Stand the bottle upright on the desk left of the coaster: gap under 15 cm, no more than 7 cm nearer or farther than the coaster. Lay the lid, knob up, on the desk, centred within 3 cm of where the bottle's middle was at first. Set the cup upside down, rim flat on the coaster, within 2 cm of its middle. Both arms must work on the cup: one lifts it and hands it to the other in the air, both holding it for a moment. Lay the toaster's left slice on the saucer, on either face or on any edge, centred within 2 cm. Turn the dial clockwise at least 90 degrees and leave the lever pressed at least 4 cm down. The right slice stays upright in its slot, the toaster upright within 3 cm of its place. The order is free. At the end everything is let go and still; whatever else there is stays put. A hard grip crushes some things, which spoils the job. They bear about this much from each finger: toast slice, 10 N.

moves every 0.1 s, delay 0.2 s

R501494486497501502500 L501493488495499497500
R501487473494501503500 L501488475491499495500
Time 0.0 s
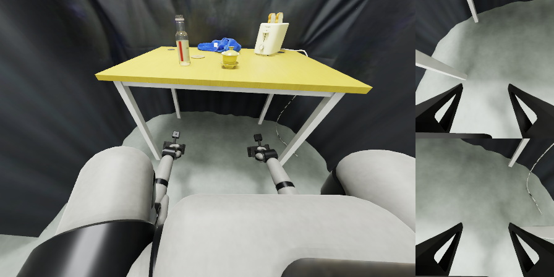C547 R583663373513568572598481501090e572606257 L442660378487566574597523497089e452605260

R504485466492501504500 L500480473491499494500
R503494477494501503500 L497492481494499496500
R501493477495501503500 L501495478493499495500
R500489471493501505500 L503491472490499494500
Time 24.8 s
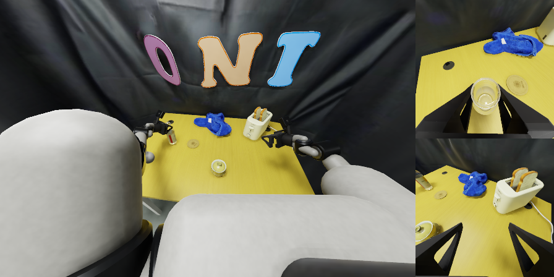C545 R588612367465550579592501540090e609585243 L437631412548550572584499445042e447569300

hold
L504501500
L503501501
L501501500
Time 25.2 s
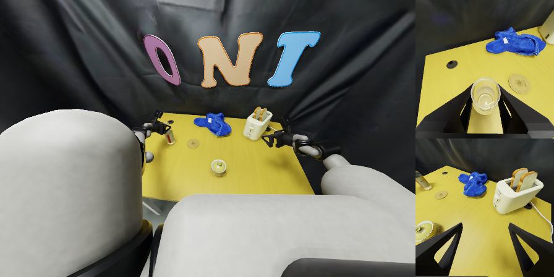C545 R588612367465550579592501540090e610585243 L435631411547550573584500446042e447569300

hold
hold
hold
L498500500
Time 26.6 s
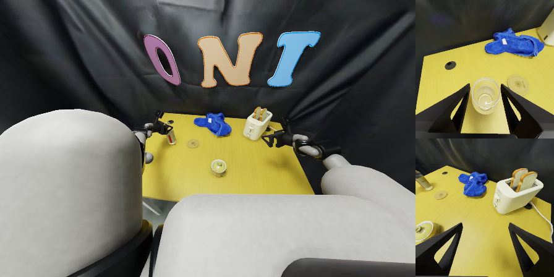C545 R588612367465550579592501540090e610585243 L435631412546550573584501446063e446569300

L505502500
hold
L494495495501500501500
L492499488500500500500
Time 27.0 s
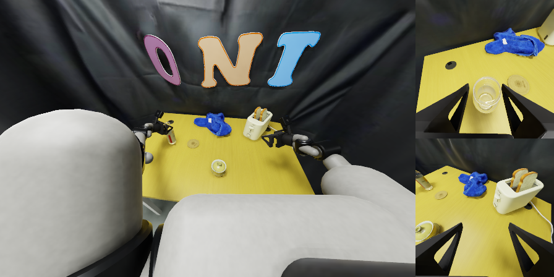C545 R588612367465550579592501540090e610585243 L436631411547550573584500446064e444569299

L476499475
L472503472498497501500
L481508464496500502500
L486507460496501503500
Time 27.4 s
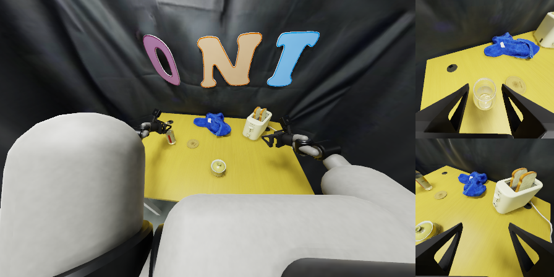C545 R588612367465550579592501540090e610585243 L433626407548548574583501445064e434568291

L492504467497502502500
L503508473496503504500
L520510475495505505500
L531509476496507504500
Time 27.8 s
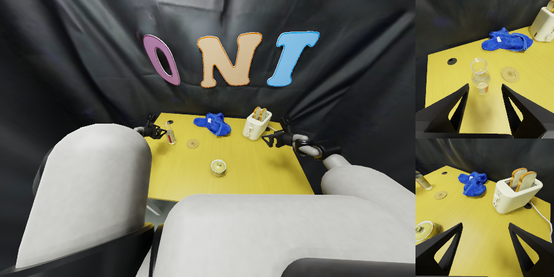C545 R588612367465550579592501540090e610585243 L430627395548552571582503443064e423567279

L529509478496506504500
L526510478495505504500
L529509478495506504500
L530508479495506504500
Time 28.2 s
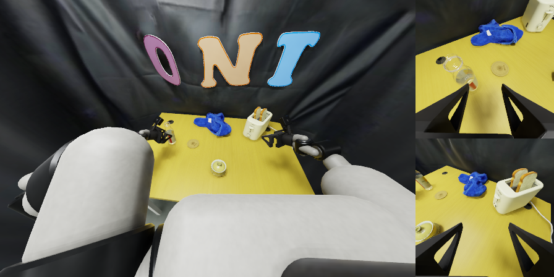C545 R588612367465550579592501540090e610585243 L443628387552557564576504435064e419564274

L529509478495506505500
L529508479496507505500
L529507480496507505500
L529508480496506505500
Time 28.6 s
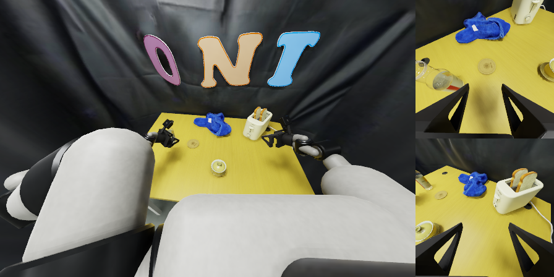C545 R588612367465550579592501540090e610585243 L456631378554563555569504428064e417561272

L530506481496506505500
L530505481496507505500
L529505481496507505500
L530504482497507505500
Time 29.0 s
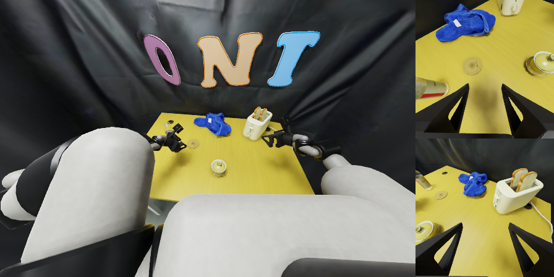C545 R588612367465550579592501540090e610585243 L469633370555570546561504421064e417560272

L531505481497506505500
L533505481497507504500
L534504481497507504500
L533504482496507504500
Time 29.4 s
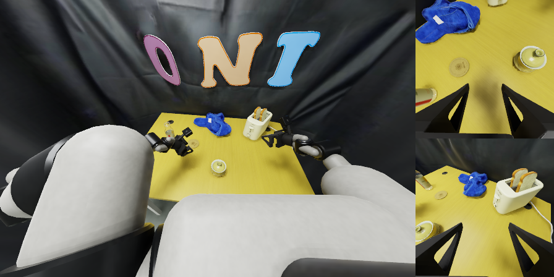C545 R588612367465550579592501540090e610585243 L480635362554575538553505416064e418560274

L534503482497507504500
L534503482497507504500
L534503481497507504500
L533503482497507504500
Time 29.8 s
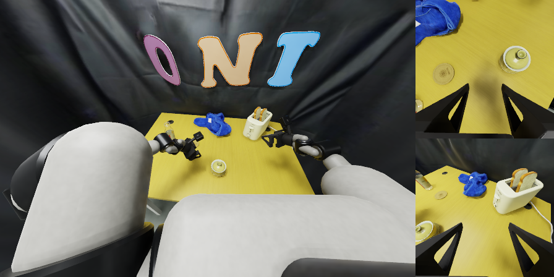C545 R588612367465550579592501540090e610585243 L492637355552580529545503411064e420562276

L532502484497506504500
L522502490498504502500
L518501492499504502500
L515503491499504503500
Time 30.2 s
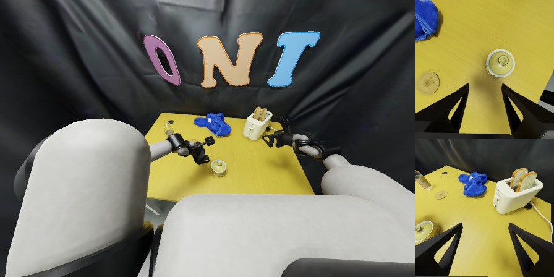C545 R588612367465550579592501540090e610585243 L504637349550584522537502407064e424564280

L517503489498504502500
L515502491498503501500
L511501493
L509502493499502501500
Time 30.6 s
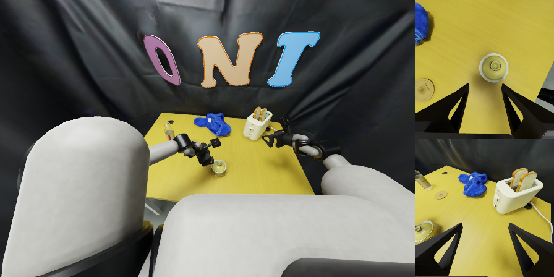C545 R588612367465550579592501540090e610585243 L508638346548586519534502406064e427566282

L509502493
L509502493499502501500
L508501494499502501500
L507502494499502501500
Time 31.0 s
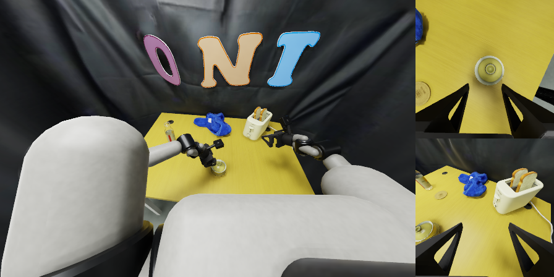C545 R588612367465550579592501540090e610585243 L511638344548586517532501405064e428567283

L505502496
L503502496
L500502498
L500503497
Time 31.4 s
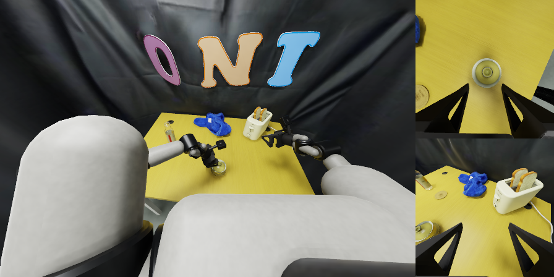C545 R588612367465550579592501540090e610585243 L513638343548586516530501405064e429567284

L500503497
L500503497
L500502498
L500501499
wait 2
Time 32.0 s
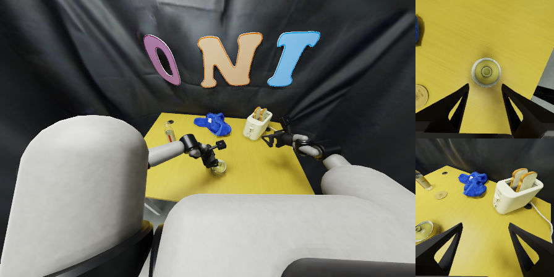C545 R588612367465550579592501540090e610585243 L513639343547587516530501405064e430568284

L507510501
L513516503
L514519503
L508513501
L506511501
L505511503
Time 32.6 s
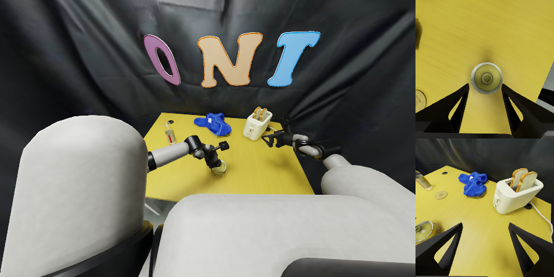C545 R588612367465550579592501540090e610585243 L517643344547587516530501404064e433570286

L506511502
L507510501
L506509501
L505509501
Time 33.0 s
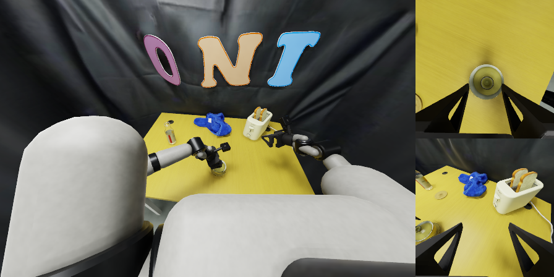C545 R588612367465550579592501540090e610585243 L519645345547587516530501405064e436573286

L505509501
L505509501
L503506501
L501504500
